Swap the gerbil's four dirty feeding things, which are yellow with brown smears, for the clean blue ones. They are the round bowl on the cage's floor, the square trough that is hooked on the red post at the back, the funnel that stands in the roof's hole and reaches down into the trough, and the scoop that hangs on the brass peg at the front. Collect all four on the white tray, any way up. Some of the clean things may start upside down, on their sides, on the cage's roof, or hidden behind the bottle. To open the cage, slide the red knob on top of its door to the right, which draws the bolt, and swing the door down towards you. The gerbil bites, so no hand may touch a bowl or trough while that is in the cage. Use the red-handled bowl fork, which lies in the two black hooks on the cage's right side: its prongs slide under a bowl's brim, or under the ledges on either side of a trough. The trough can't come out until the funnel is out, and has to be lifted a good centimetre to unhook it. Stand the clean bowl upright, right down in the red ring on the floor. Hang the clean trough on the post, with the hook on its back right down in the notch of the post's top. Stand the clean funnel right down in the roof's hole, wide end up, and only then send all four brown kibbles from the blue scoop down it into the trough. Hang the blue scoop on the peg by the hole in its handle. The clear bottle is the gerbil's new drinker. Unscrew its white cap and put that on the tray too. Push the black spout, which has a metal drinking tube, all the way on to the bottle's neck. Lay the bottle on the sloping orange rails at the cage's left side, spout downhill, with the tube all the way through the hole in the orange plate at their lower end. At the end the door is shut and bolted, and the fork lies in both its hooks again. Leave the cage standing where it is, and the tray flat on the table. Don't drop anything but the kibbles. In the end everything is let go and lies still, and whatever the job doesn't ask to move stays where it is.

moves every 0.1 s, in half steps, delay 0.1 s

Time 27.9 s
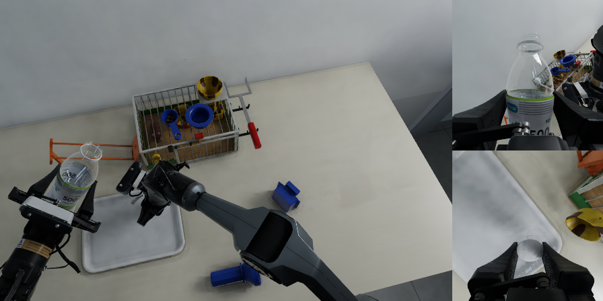C561 R455706322476596514546499589038 L425649316523512597580554474069

hold
R500506500
R500512500
R500520500
R500524500
R500526500
R500526500
R500520500
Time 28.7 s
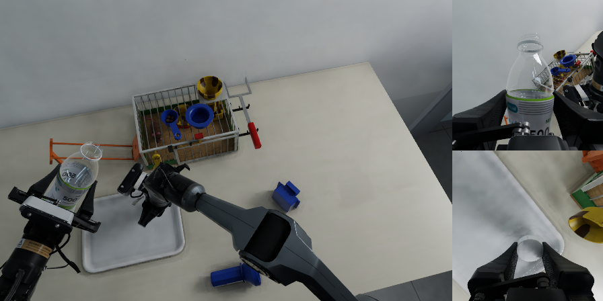C561 R455709323477596514546498589038 L425649316523512597580554474069

R500520500
R500520500
R500516500
R500512500
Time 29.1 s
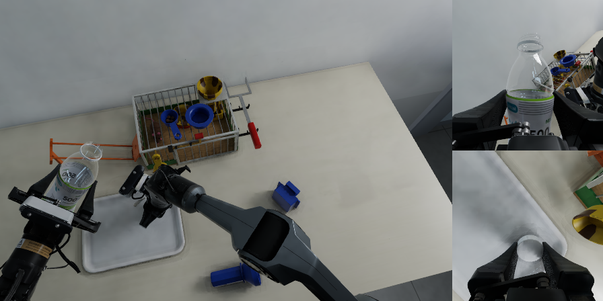C561 R455711323477596514546498589038 L425649316523512597580554474069

R500508500
R500506500
R500504500
R500504500502500502515
